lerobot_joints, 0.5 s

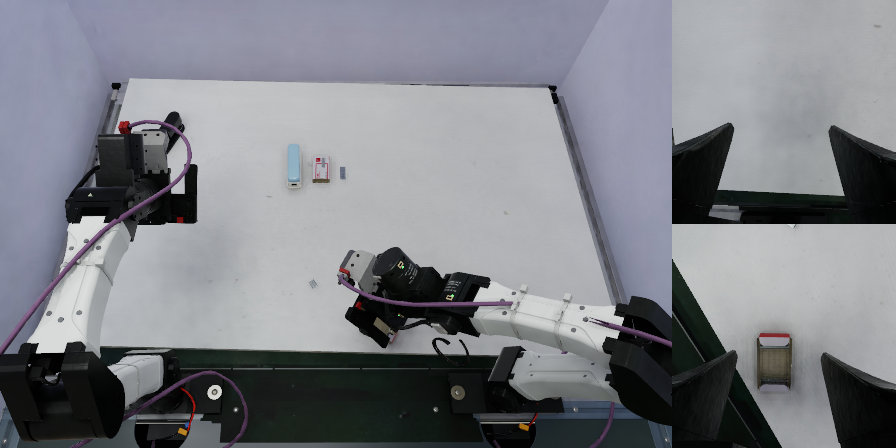R joints 58 67 33 -17 -2 -2, 140 -70 59, 29 54 -79, 88 -47 0, 84. L joints 1 67 60 -43 1 0, 295 315 174, 63 2 -77, 2 -100 -1, 94. Camera -175 12 948, 49 -1 -87, 0 -100 1
{"right_j1.pos": 58.3, "right_j2.pos": 66.8, "right_j3.pos": 33.0, "right_j4.pos": -17.5, "right_j5.pos": -2.5, "right_j6.pos": -2.4, "right_grip.pos": 89, "left_j1.pos": 1.1, "left_j2.pos": 67.4, "left_j3.pos": 59.7, "left_j4.pos": -43.1, "left_j5.pos": 1.2, "left_j6.pos": 0.3, "left_grip.pos": 100}

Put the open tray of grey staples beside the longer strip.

{"right_j1.pos": 59.0, "right_j2.pos": 67.8, "right_j3.pos": 32.5, "right_j4.pos": -17.8, "right_j5.pos": -2.0, "right_j6.pos": -1.7, "right_grip.pos": 89, "left_j1.pos": 1.2, "left_j2.pos": 67.0, "left_j3.pos": 59.5, "left_j4.pos": -43.1, "left_j5.pos": 1.4, "left_j6.pos": 0.5, "left_grip.pos": 100}
